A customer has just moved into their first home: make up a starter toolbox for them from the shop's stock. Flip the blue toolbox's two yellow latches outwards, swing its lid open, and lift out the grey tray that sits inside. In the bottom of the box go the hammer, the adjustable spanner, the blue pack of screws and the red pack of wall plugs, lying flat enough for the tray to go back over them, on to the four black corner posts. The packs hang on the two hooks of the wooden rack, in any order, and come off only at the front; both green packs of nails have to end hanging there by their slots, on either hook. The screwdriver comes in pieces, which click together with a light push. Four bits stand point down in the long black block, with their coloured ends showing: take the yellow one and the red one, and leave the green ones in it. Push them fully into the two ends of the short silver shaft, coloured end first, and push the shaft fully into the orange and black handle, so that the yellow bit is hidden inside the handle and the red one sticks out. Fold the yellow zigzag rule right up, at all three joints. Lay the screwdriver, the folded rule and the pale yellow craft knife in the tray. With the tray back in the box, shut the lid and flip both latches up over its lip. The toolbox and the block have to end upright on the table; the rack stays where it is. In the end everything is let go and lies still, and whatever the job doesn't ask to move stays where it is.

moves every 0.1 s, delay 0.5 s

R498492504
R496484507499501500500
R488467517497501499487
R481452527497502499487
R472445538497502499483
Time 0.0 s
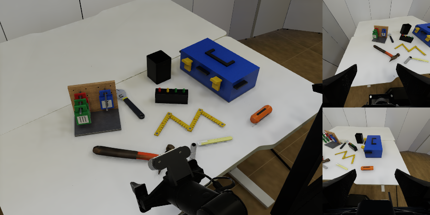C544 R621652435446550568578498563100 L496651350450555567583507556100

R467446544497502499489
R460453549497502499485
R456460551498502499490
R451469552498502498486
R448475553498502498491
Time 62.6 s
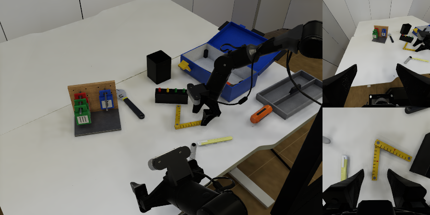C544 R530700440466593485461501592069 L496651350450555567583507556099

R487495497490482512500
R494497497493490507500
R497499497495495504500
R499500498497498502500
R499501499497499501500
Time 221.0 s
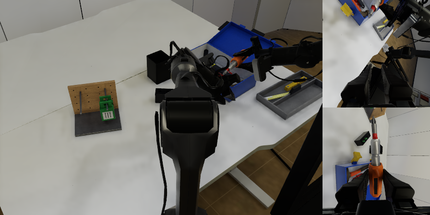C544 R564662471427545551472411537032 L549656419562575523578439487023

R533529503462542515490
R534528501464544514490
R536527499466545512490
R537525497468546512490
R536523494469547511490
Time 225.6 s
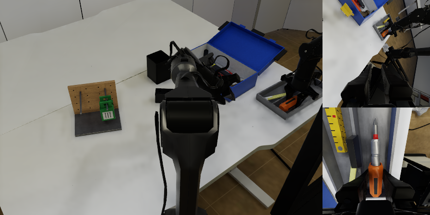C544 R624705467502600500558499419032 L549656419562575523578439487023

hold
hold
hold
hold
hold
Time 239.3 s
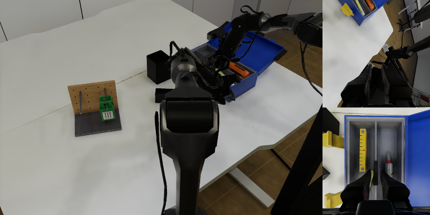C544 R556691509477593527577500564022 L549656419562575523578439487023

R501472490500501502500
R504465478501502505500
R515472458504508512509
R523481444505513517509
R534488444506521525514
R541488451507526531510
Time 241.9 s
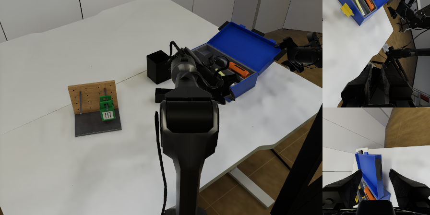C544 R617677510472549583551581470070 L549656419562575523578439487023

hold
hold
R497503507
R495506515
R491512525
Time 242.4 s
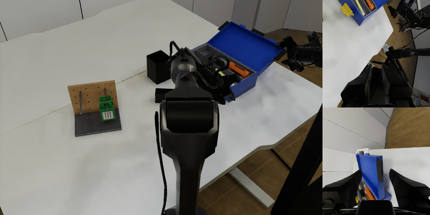C544 R617676511472548583551581471070 L549656419562575523578439487023

R488515531501499500500
R489511524
R491506515
R492494503504499497500
R491485497506497494500
R487472489515492485500
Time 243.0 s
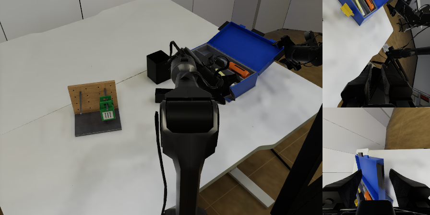C544 R616680518471548583551581471070 L549656419562575523578439487023

R484462483522488477500
R478459476526485466500
R470454473528482460500
R464457469526481454500
R460462465524480450500
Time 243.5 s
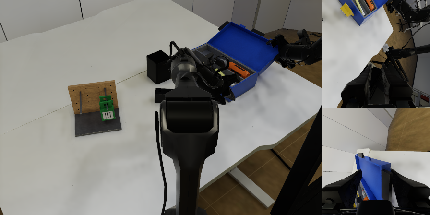C544 R613678521471544585557579478070 L549656419562575523578439487023

R457471462522480450500
R455478460521480451500
R454487458520478454500
R454494456519477456500
R458504455518476460500
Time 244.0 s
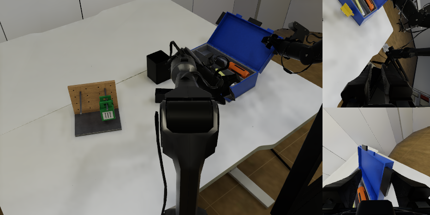C544 R603664511472534590591539514071 L549656419562575523578439487023

R462511456517475462500
R465519459518476462500
R468527461518478461500
R473537465517480458500
R478543468516482456500
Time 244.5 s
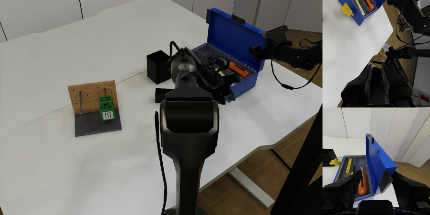C544 R584661495464531588585473544071 L549656419562575523578439487023

R486548473513482455500
R491550477511483455500
R498547484511484459500
R502543489511485464500
R503532494508489475500
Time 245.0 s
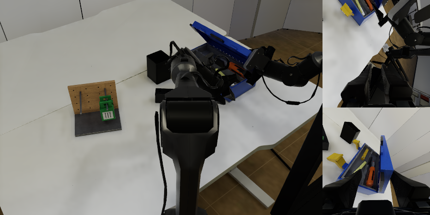C544 R571672480453533582540425553071 L549656419562575523578439487023

R503523495505492484500
R502513495502496492500
R502507496501498496500
R502505496
R503504496
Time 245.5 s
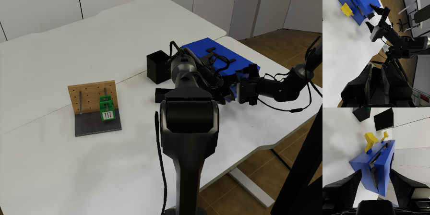C544 R569690474456545578484411543071 L549656419562575523578439487023

R503504496
R503504496
R502503497
R502502498
R502502499
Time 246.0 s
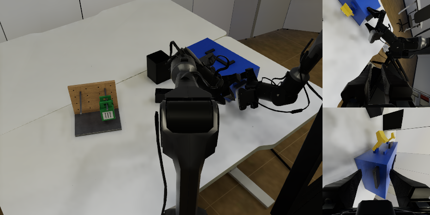C544 R569692474457546578478411540071 L549656419562575523578439487023

R502502499
R501502500
hold
hold
hold
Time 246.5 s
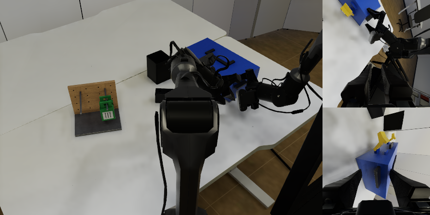C544 R569693473456546577477411540071 L549656419562575523578439487023

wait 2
R503495496 L493504498499499504500
R504489493 L485509495498497508500
R509480480498499500500 L465518490498494517500
R512471469497499502500 L448525485497490524500
R493475464492496509500 L434526483498487530500
R472484464486493515500 L426524483500486533500
R451493463478490520491 L425517484502486534500
R438494462474489523491 L426511485504487533500
R432495458469488522489 L441505490504490526500
R433498455467488519493 L457501493504493518500
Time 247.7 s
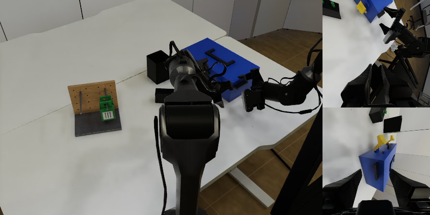C544 R572687464455549575476413542071 L536663414542588523591458494023

R439506452462491511488 L476500497503496510500
R444510450460493505491 L489500499502497505500
R456516461460502495485 L496500501502498502500
R467520473462509487489 L498501501
R480515482471508487483
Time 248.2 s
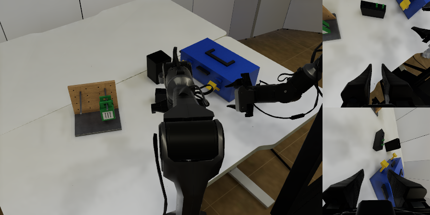C544 R551687449433557548489429570056 L510667408500596529600498507023

R490509493481510489488
R496502508492513490494
R497498515500512493500
R498502526499520487500
R499499539501530485490
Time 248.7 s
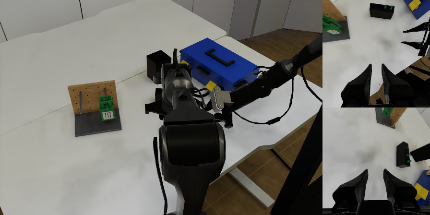C544 R535694434436576516488470595035 L507667408496595530600501509023

R502496549503537483490
R507487558509542487488
R509480564514543491493
R509472564519542497494
R509466563521540501500
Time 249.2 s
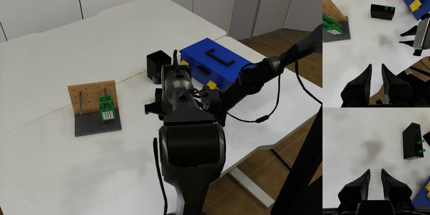C544 R534699438456588517507484599021 L507667408495595531600501510023

R507468550519532503494
R506471539516525504500
R503479524510514504500
R501485515506507503500
R499489509503503502500
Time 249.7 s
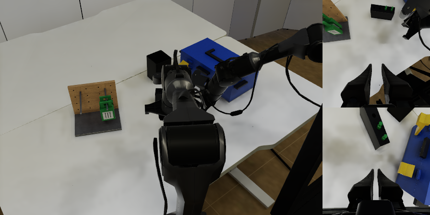C544 R536695461487587548553465577004 L507667408496595531600501510023

R499490508503502502500
R499490507503502502500
R499490507502502502500
R499491506
R499494504
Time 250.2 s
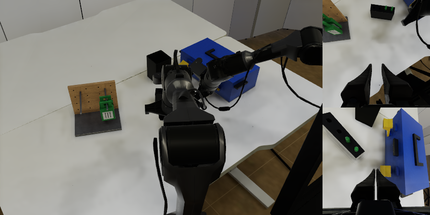C544 R538690469496580560568458560000 L507667408496595531600501510023

R499496502
R499497500
R499498500
hold
hold
